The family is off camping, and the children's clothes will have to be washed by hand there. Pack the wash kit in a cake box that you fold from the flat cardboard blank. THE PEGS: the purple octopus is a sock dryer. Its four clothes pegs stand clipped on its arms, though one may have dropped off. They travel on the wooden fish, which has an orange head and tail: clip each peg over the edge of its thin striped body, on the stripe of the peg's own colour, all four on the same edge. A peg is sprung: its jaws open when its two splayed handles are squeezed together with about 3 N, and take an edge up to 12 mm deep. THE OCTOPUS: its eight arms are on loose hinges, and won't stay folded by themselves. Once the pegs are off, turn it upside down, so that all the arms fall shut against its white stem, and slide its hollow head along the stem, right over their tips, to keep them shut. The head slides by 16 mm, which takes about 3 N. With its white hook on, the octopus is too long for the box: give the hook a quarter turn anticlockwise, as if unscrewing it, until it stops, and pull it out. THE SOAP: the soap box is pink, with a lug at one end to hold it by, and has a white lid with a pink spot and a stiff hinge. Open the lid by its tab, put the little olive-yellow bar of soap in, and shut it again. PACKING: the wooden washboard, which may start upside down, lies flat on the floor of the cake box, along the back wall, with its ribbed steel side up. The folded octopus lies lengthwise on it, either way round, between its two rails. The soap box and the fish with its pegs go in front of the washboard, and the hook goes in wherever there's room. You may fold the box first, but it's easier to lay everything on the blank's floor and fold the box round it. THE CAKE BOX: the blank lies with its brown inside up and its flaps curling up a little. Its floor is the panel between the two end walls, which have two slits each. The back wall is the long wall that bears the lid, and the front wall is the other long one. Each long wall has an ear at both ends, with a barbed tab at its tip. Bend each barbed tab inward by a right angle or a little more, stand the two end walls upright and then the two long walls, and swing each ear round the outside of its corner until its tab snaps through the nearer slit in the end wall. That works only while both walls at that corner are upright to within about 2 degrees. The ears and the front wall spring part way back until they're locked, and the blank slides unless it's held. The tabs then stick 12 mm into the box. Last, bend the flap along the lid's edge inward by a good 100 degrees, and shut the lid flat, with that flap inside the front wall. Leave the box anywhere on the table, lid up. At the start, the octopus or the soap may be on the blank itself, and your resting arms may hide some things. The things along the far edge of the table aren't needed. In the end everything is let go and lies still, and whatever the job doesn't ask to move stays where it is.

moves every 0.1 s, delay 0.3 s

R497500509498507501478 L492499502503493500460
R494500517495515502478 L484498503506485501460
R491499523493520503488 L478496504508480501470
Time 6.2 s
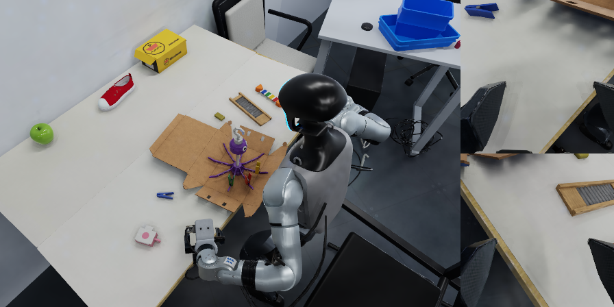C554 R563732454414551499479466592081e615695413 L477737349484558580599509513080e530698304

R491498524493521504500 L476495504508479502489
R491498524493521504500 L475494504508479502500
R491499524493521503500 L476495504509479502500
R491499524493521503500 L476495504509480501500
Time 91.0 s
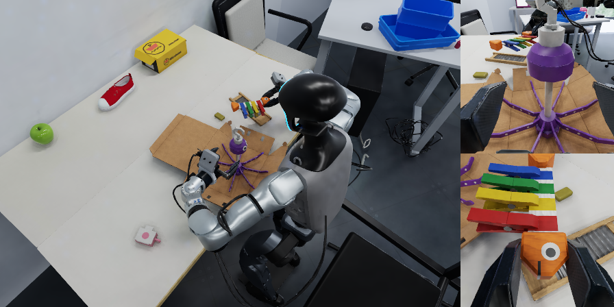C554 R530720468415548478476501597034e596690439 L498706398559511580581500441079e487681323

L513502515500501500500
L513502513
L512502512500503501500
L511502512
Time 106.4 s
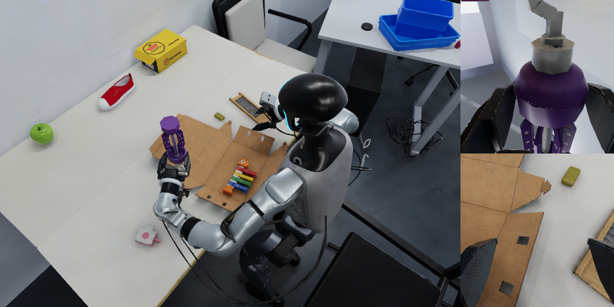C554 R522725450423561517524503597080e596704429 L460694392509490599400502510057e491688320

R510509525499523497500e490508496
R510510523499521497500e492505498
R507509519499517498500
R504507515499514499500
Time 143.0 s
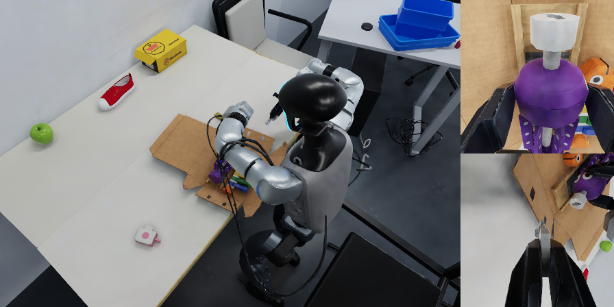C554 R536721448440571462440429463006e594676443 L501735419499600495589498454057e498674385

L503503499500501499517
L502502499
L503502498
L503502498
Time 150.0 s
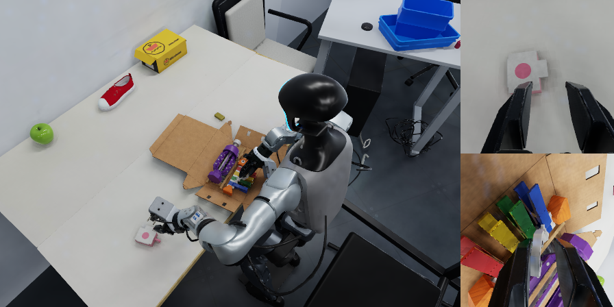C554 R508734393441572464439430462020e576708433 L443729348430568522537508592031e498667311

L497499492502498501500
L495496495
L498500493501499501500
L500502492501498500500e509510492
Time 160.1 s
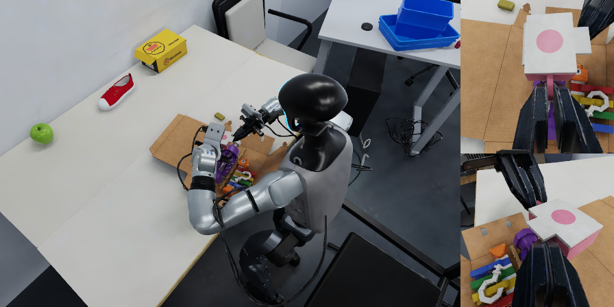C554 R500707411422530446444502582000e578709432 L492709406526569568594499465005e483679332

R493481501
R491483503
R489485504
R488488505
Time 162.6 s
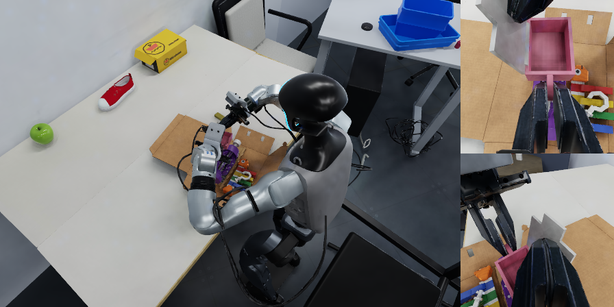C554 R488697414422530445443502582000e563703437 L492709406526569568594499465005e483679332

R513499508500501499500
R526497516500502499500
R535497520499502498500
R528501524498506496500
R520506531498510493500
R513509531499511492500
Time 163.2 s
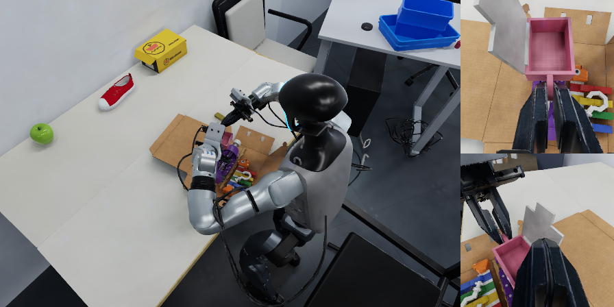C554 R493697419420531448446501584000e567703438 L492709406526569568594499465005e483679332

R511512533499512491540
R510515536498513490540
R508515532498512491531
R506517533499514491511
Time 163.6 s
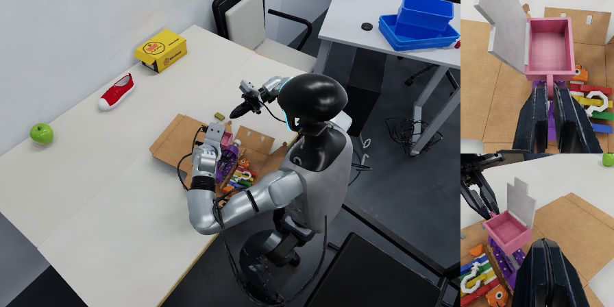C554 R499698430417536458456504590006e574701440 L492709406526569568594499465005e483679332

R505520536499517489500
R505516527500513491500
R504516526499513491500
R502517529500515490500
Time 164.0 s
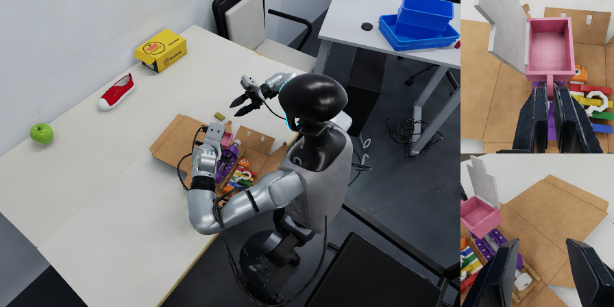C554 R501702440415543470471509595042e576700440 L492709406526569568594499465005e483679332

R500522534500519488500
R499525531499519487500
R498527529499519486500
R497527528499520486500
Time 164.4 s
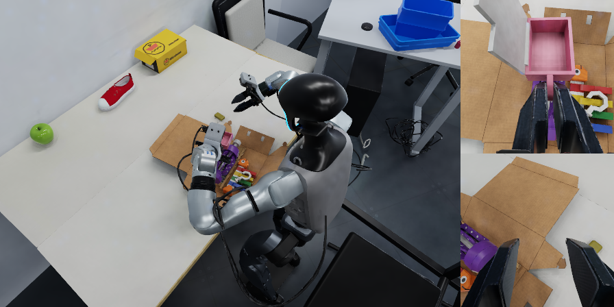C554 R501708451416552485490511599042e574699441 L492709406526569568594499465005e483679332

R495528525499520486500
R495528523499520486500
R493528520500519486500e475498495
R492529518500519486500e473497493
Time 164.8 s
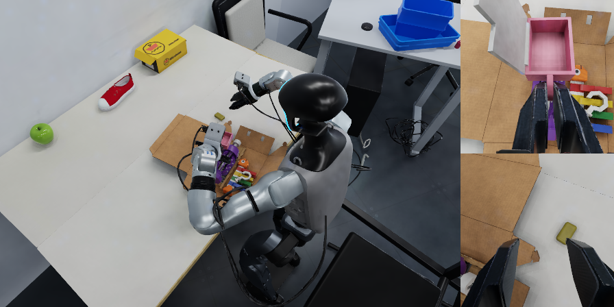C554 R499715461422563504515512598042e567699440 L492709406526569568594499465005e483679332

R490527511499517487500
R489524506499515489500
R493519509500513490500
R498512507501508494500
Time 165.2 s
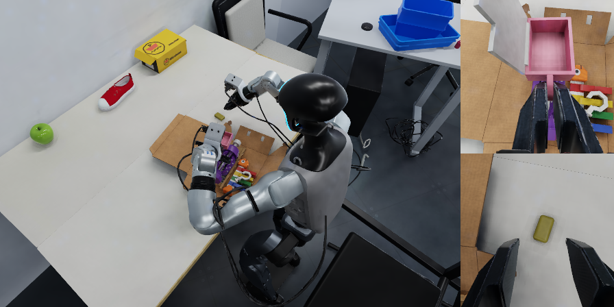C554 R496723468434572520537508592042e558699438 L492709406526569568594499465005e483679332

R498509506501506495500
R495507503501505496500
R494507502501505496500
R495506503501505497500
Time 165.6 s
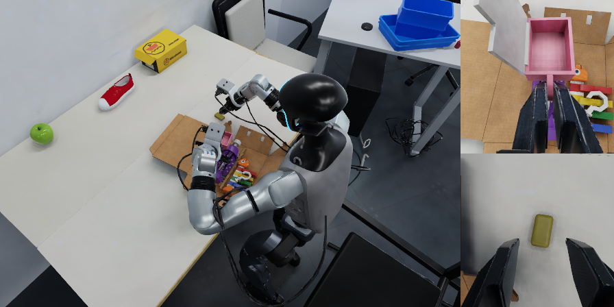C554 R492730469446580528552505585042e549698434 L492709406526569568594499465005e483679332

R495505503501504497500
R494504502501504497500
R494504502501504497500
R496503502501503498500
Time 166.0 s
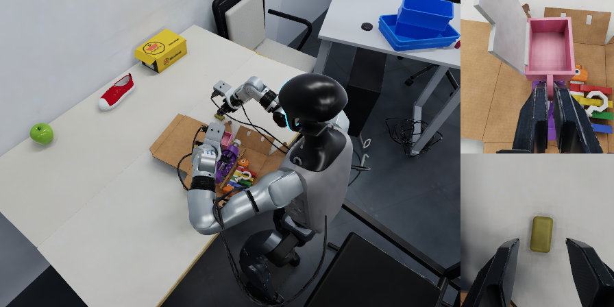C554 R490733470452582531558503581042e545696433 L492709406526569568594499465005e483679332

R498500502
R499498501
R498496500
R497496500
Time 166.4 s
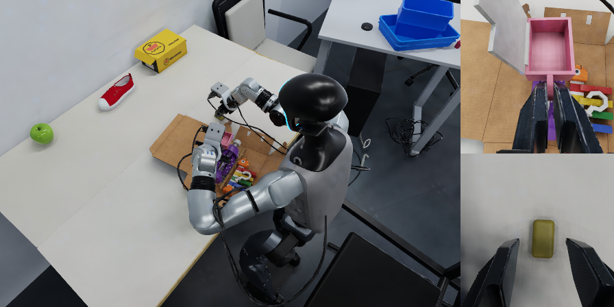C554 R489736470456584533563502578042e542694432 L492709406526569568594499465005e483679332

R497496500
R498497500
R499498500
hold
hold
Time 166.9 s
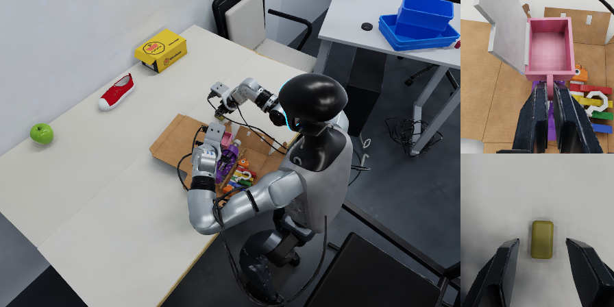C554 R489735471456583534563501578042e542694432 L492709406526569568594499465005e483679332

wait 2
R497510503
R494521507501501500500
R496524507
R500522505
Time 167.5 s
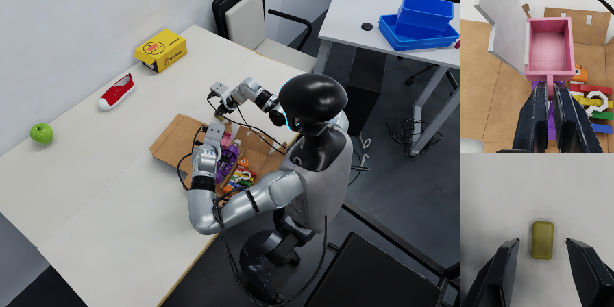C554 R488735471456583534562501578042e542694432 L492709406526569568594499465005e483679332

R500514501
R499509500
R499504499
R499502499
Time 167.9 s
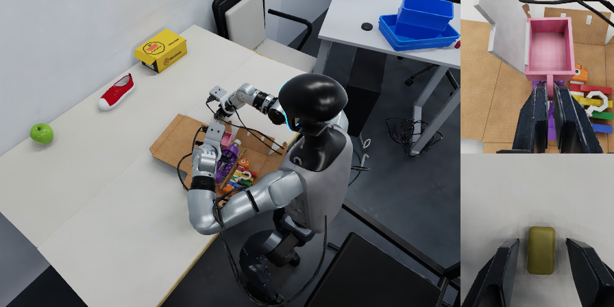C554 R487742473457583535563500577042e541692432 L492709406526569568594499465005e483679332

R500502498
R500503498
R500502498
R501503499
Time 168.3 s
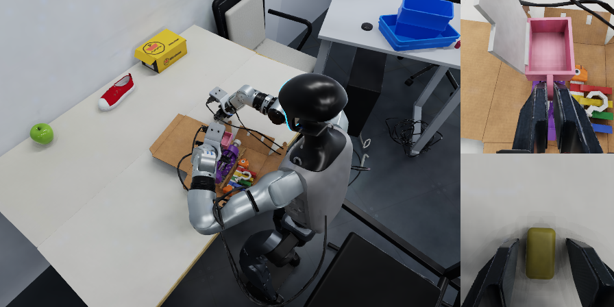C554 R487743473457583536563500577042e541692432 L492709406526569568594499465005e483679332

R501502499500500499473
R501502499500500499473
R502502500500500499485
R502502501500500499492
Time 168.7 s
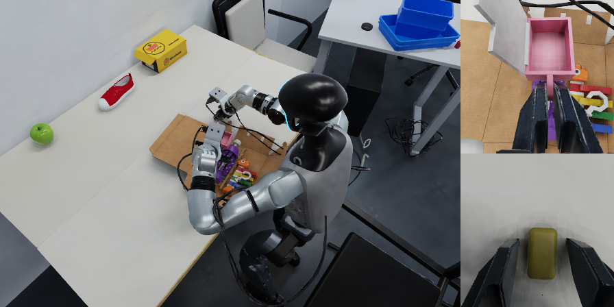C554 R487743473456583535563500578036e540692431 L492709406526569568594499465005e483679332

R502502500500500499492
R502502500500500499492
R504478499499498500490
R506455498499495500490
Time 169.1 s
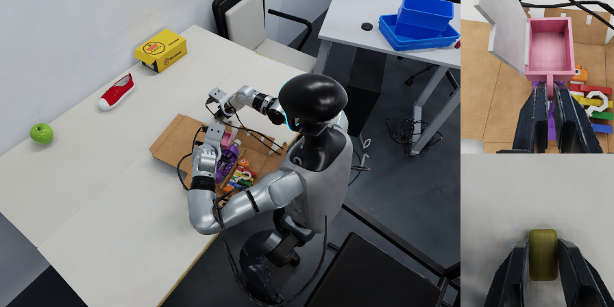C554 R486743472456582535562500578023e540692431 L492709406526569568594499465005e483679332

R506444495499487503490
R507446491499480505490
R508453488499476505490
R509459484498475505490
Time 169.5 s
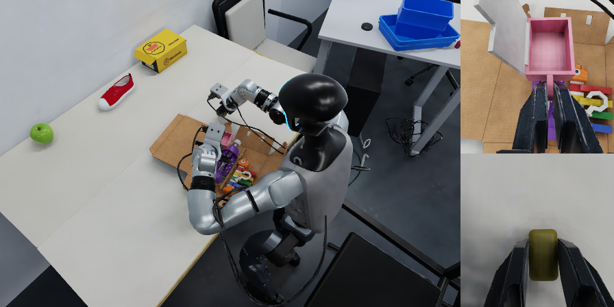C554 R489735473457584534560499580023e543692433 L492709406526569568594499465005e483679332

R508464481497475505490
R506465479497475505490
R505469477496475504490
R503469476497474505490
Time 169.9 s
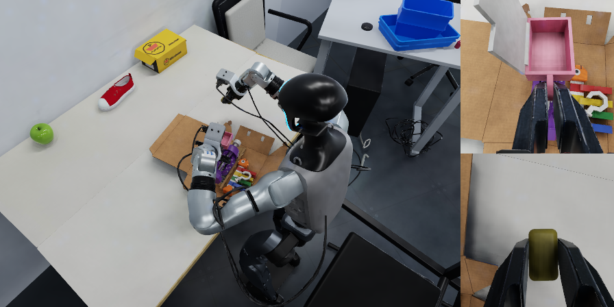C554 R494719472446581522539501592023e551688441 L492709406526569568594499465005e483679332

R501472475497475506490
R501473474497475507490
R500474474497475507490
R501474475497475507490
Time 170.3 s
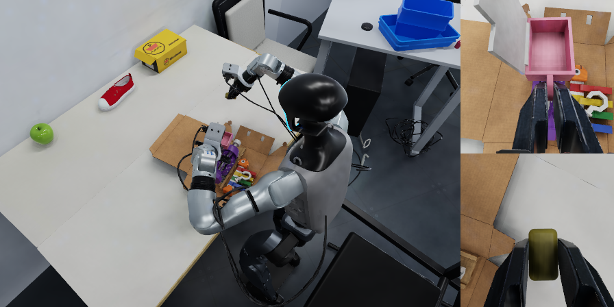C554 R498710466441581504511504599023e559681447 L492709406526569568594499465005e483679332

R500477473497476506490
R500478473498476506490
R499480472498476507490
R500480472498476507490
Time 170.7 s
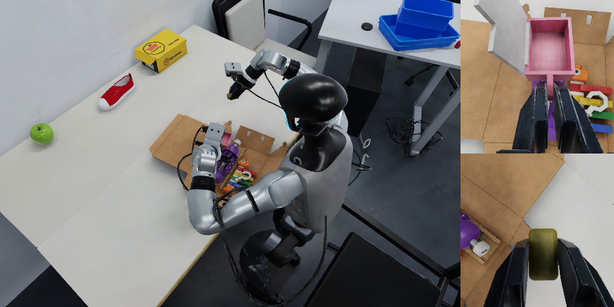C554 R499703458439578484482507598023e564676448 L492709406526569568594499465005e483679332

R499482471498477507490
R499482471498477507490
R497485469498477507490
R496488467498476507490
